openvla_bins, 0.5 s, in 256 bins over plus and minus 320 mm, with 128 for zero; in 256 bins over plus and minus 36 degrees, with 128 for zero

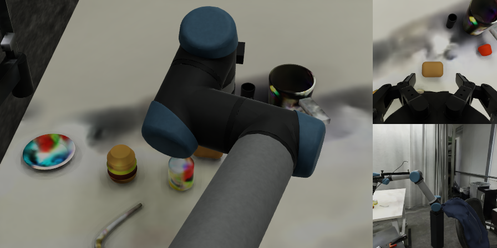R 46 4 991, 6 44 90, 99 10 -11, 85. Camera 1561, 0 -74 -67

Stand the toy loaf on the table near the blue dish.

126 128 128 128 128 128 255
